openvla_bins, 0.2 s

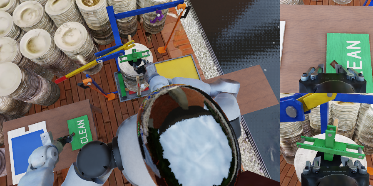R -12 -197 968, -35 -54 76, 89 -45 9, 54. L -429 261 941, -8 -3 100, 96 -29 7, 30. Camera 1474, 0 -23 -97

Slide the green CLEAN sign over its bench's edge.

128 128 128 128 128 128 134 127 128 132 128 130 130 73
